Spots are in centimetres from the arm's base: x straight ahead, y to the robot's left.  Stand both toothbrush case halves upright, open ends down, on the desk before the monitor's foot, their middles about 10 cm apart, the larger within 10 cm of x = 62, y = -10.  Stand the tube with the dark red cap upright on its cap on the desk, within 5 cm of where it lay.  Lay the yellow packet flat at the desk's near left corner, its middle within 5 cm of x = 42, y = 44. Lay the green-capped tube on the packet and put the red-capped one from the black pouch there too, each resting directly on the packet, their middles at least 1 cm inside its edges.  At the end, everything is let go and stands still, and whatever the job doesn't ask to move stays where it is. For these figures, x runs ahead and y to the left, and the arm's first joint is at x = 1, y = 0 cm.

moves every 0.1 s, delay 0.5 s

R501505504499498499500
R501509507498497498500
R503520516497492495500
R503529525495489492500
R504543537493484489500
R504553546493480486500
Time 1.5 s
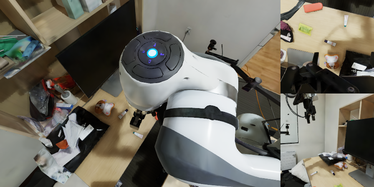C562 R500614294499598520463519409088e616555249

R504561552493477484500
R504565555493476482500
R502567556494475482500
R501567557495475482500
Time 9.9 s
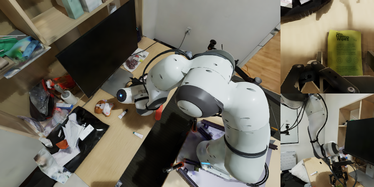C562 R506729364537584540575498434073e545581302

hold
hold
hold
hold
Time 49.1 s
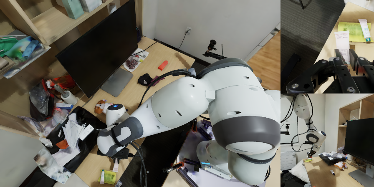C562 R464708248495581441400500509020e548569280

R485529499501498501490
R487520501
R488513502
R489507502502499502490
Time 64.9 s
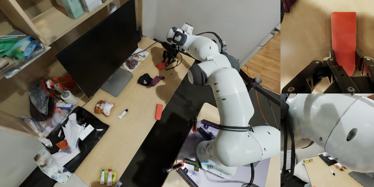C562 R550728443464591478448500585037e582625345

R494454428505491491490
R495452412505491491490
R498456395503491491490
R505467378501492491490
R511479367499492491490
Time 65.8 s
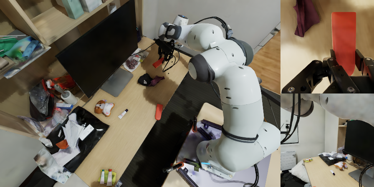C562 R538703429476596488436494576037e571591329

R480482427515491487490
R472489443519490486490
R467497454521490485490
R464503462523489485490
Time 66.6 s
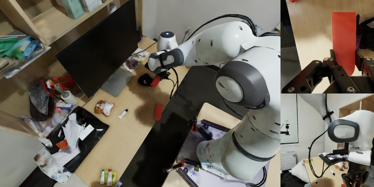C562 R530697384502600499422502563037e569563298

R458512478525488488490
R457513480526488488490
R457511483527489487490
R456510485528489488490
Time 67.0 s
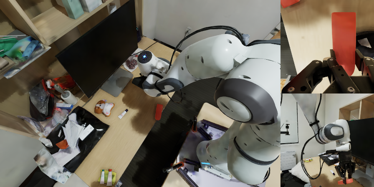C562 R515698374519594528415502552037e562563289

R454510486528488488490
R458512488528488490490
R462515490527488491490
R470516494524489493490
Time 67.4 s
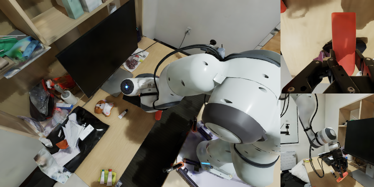C562 R503701367524583551409500542037e553566282

R476515498520490494490
R485512502515492496490
R492509505511493497490
R498504506506496498490
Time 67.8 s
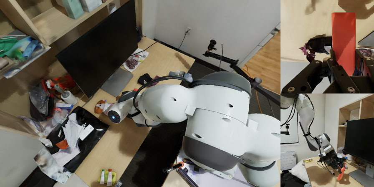C562 R489704360525563574405500531037e540575271

R501499505504497498490
R502496503
R503496501
R504496500
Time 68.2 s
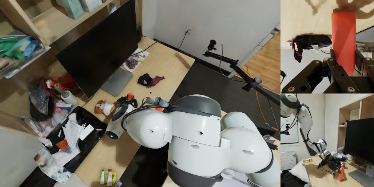C562 R481710357520546586403500522037e530586263

R505497500
R505497499
R505499498
R505500498
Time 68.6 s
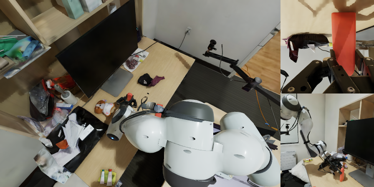C562 R480711359518543588402500520037e528589261

R503501498
R502500499
hold
hold
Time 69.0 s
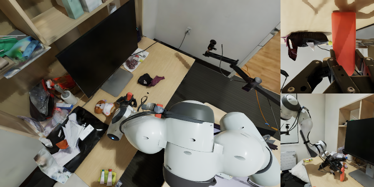C562 R480710359518542589402501519037e528589261

hold
hold
hold
hold
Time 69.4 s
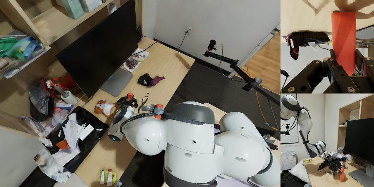C562 R481711359518541589402501519037e528589260

hold
hold
hold
hold
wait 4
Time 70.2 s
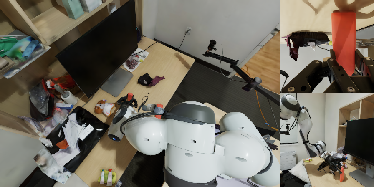C562 R481710359518542589402501519037e528589260

R499503501
R498506501
R498508502
R498511502
R498511502e492514495
R498513501e491516493
R498514502
R498513501
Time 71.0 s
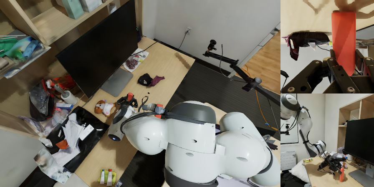C562 R481710359518542589402501519037e529589260

R498513501
R499512501
R499512501
R499512501
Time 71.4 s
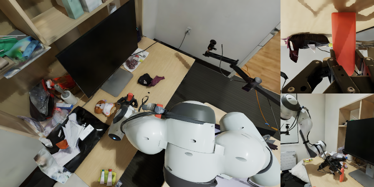C562 R481711359517543589402501519037e528589260

R500500500500500500490
hold
hold
hold
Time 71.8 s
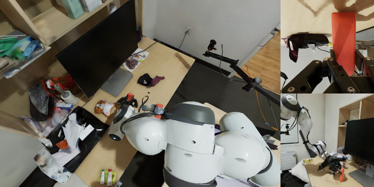C562 R481711359517543589402501518037e528589260

hold
hold
hold
hold
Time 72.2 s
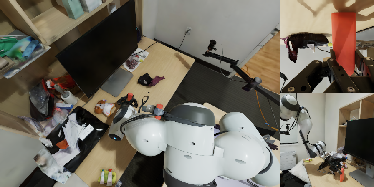C562 R481711359516543589402500518037e528590259

hold
hold
hold
hold
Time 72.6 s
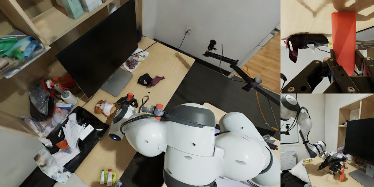C562 R481711359516543589402500518037e528590259

hold
hold
R499500500500500499540
R499500500500500499540
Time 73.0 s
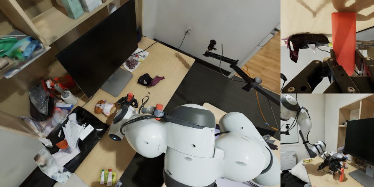C562 R481711359517543589402500518037e528590258

R499500500500500500540
R498500501501500500534
R498499501501500500526
R498499500501500500517
R499499500500500500508
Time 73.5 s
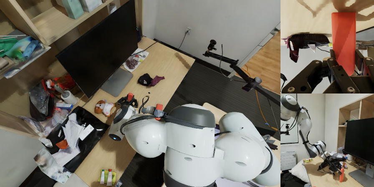C562 R482711359517543589402501519041e528590258

hold
hold
hold
hold
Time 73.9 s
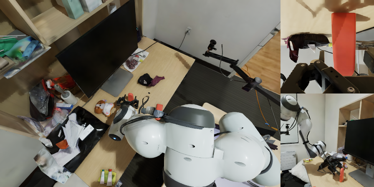C562 R481712359517543589402501518075e528590258

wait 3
R502497495
R502495491
R501490483
R500484476
R505479472496501501500
R512476470493502501500
R527480471488503503500e534456503
R539485472483504504500e541450510
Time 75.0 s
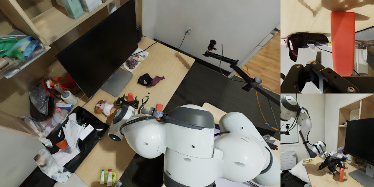C562 R481711358517542589402501518079e528589257

R555496473478505505500
R566506472473506507500
R576516466469506508500
R581522460467507510500
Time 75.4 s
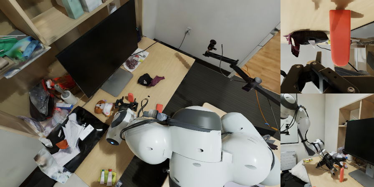C562 R481706351518544588402501519079e532584256

R580524455467507511500
R577524453469507511500
R565521456473505511500
R555518461477504510500
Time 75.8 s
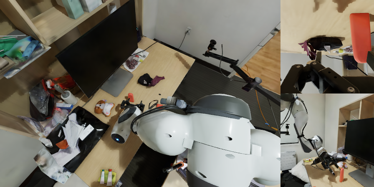C562 R496707346521560577403502525079e542573260

R539513469483503509500
R527509476487502507500
R515504483491501505500
R507501488494500504500
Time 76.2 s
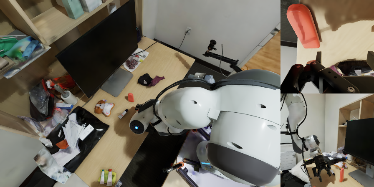C562 R518716337521581555405503532079e552565269

R503499492496500504500
R501498493497500504500
R502498494497500503500
R502498494497500503500
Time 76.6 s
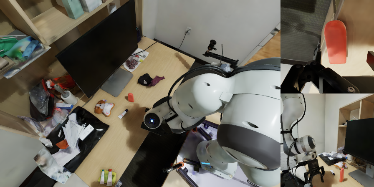C562 R528720331518588543406503535079e557562273

R503498496498500503500
R502498497
R502499499
R500499499
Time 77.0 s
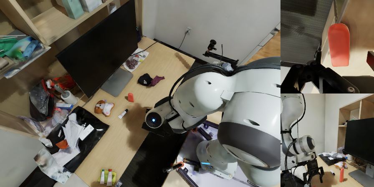C562 R529720330517589542406502534079e558561274

hold
hold
hold
hold
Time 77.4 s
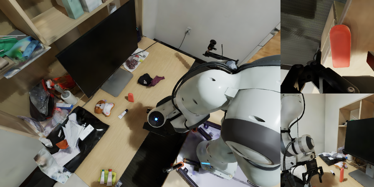C562 R529719329515590540406501533079e560560274

hold
hold
hold
hold
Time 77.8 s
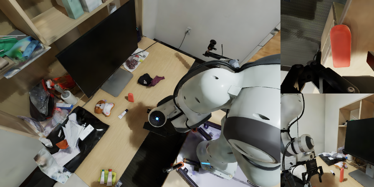C562 R529719329515591540406500534079e561560275

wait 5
R500501502
R500501502
hold
hold
hold
hold
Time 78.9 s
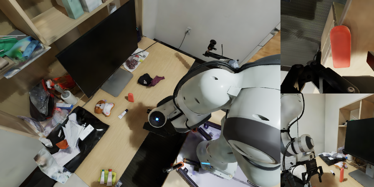C562 R529719328515591540406500534079e561560275

hold
hold
R501502499
R501505498
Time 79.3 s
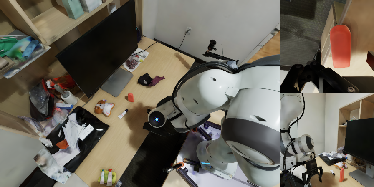C562 R529720329515590540406500534079e560561274

R502507498
R501510497
R500509498499501500500
R499510497
R499511497
R499510497
R499511498
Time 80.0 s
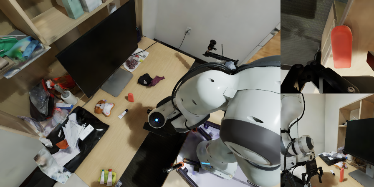C562 R530720329516590541406501535079e559561274

R498511498
R498509498
R498510499e483511492
R498510499e481512490
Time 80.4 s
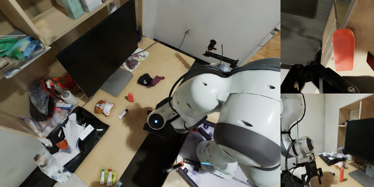C562 R530722328517590541406501535079e556563273

R498508499
R498508500
R498508501
R498506501
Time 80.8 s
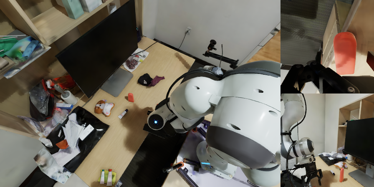C562 R531725328517590541407502536079e553565272

R499504501
R499502501
hold
hold
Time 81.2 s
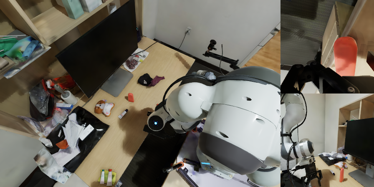C562 R530727327517590541406502534079e549567270

hold
hold
hold
hold
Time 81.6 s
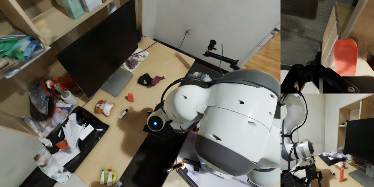C562 R530728328517590541406502534079e547568270

R501501499
R502500499
hold
hold
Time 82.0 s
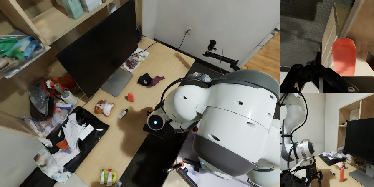C562 R530728328516590540407500536079e547568270

R501499498501499498460
R501499498502498497460
R501499498502499497460
R501499500502499498460
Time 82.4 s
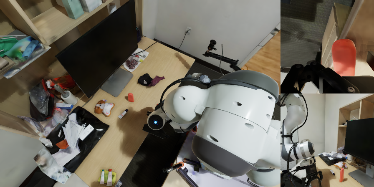C562 R530728328516590540407501536079e547569269

R502499501501500498460
R502499502501500498460
R502499502501500499460
R502499501501500499460
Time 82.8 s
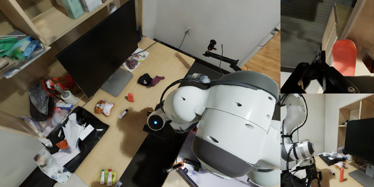C562 R530728327516590540406502534058e546569269

R500499500501500500460
hold
hold
hold
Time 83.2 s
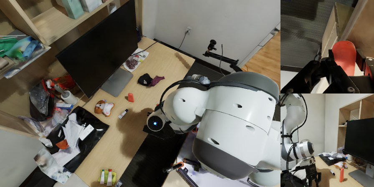C562 R530728327517590541406502534042e546569269

hold
R499495499
R499490499500501501490
R498479499499502502490
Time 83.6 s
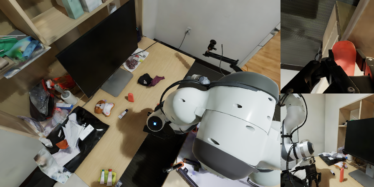C562 R531728328518589541406503534042e547569269

R498469498498503502490
R497455501495505503490
R496445503492506504490
R491439511488508506490
R488436517486510508490
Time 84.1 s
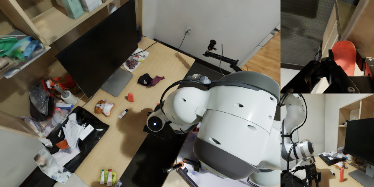C562 R530727328518589542406503534042e548568269

R481437527483512509490
R474439536483513510490
R467446543482513511490
R464453548482513511490
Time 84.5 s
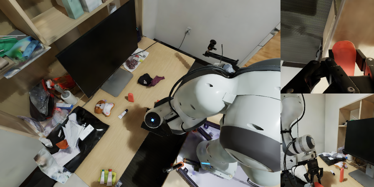C562 R528717331519589542408502538042e561560273

R464466548482511512490
R465476548482510513490
R468491546482508514490
R470502546482507515490
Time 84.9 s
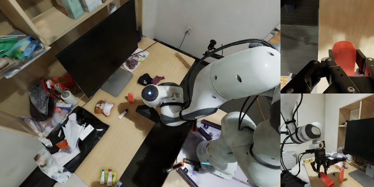C562 R522699339516595526414501551042e580554279

R471512544482505516490
R472519542481504517490
R472522541481504518490
R471523542481504519490
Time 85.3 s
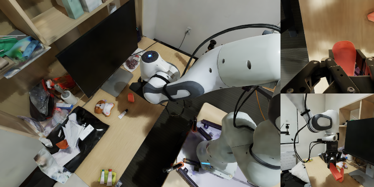C562 R512686349503600502422501562042e580554280

R470523542481505521490
R470523542481505522490
R470524543482505522490
R471525543482505523490
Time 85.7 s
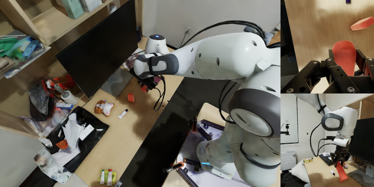C562 R504686357484597480426502568042e567559284

R471527542483505523490
R472529540483506523490
R476534537485507521490
R478537533487507519490
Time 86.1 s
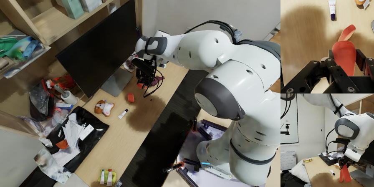C562 R497690365463584461430503572042e557569296

R483539527491507516490
R486538522493507513490
R490533517496506509490
R493528514498505506490
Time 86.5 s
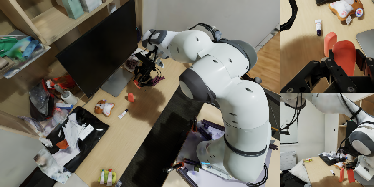C562 R490693373443564448434502575042e554582312

R495520512500503504490
R497514511501503503490
R498510510501502502490
R499510509501503502490
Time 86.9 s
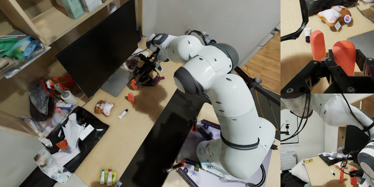C562 R486702378431548446439502579042e554594323

R500510509501503502490
R500511509501503501490
R501511508
R500509506
